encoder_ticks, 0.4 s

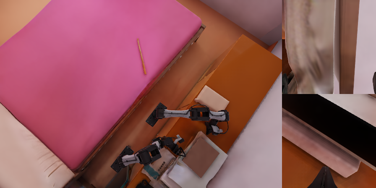R joints -144 156 127 -86 55 105, -432 -371 369, -28 81 -52, 87 45 22, 0. L joints -117 132 53 69 60 -81, -342 -106 422, -100 -3 -9, -9 0 100, 98. Camera 56 -87 1728, 12 -15 -98, -79 -62 0
407,3826,3495,1068,2676,3238,0,713,3550,2650,2831,2735,1131,98

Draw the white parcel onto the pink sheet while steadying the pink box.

390,3817,3439,1141,2682,3198,0,675,3579,2690,2821,2689,1112,98
